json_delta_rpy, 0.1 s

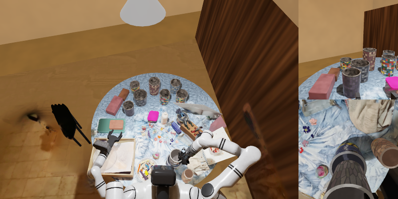R 219 -131 250, -13 31 -94, -85 -52 -5, 8. L 423 317 235, 92 -27 -28, -28 -96 1, 62. Camera -96 50 1432, 56 2 -83, 2 -100 -1

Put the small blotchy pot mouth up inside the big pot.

{"right": {"grip": 0.00}}
